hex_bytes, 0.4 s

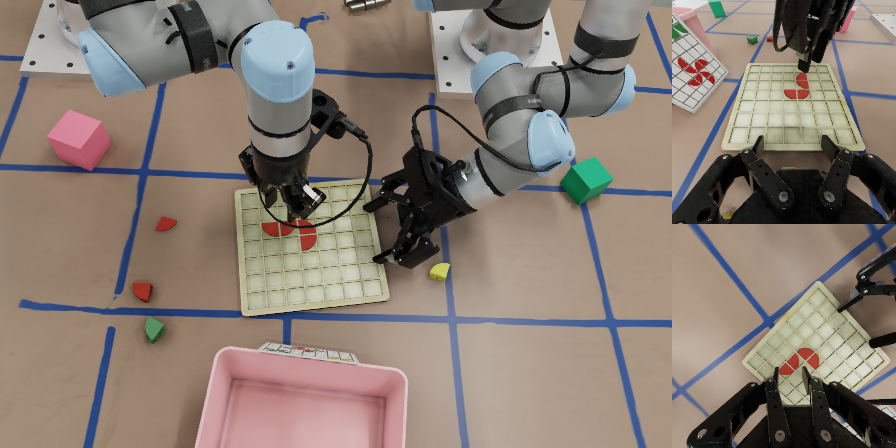R -29 762 463, 0 100 1, 79 1 -61, 40. L 109 807 444, -70 71 -9, -13 0 99, 89. Camera 817, 6 87 50, 100 -7 0

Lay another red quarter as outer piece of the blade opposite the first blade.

8028028048008008008EC800800800800800800000
